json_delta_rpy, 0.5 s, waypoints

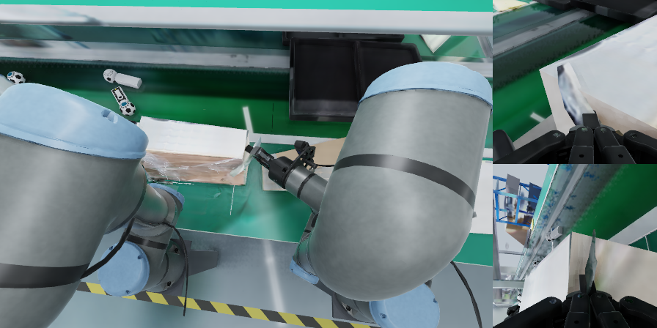R 358 53 153, 58 75 -33, -2 -39 -92, 0. L 358 420 156, 68 -56 -48, -66 -75 -7, 0. Camera 73 -6 758, 36 10 -93, 11 -99 -6

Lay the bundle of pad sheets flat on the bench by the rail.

{"right": {"position": {"x": 16.0, "y": 2.1, "z": -7.5}, "rotation": {"roll": 0.5, "pitch": 0.1, "yaw": 1.2}}, "left": {"position": {"x": 10.7, "y": -4.4, "z": -11.9}, "rotation": {"roll": -0.5, "pitch": -0.1, "yaw": 0.4}}}
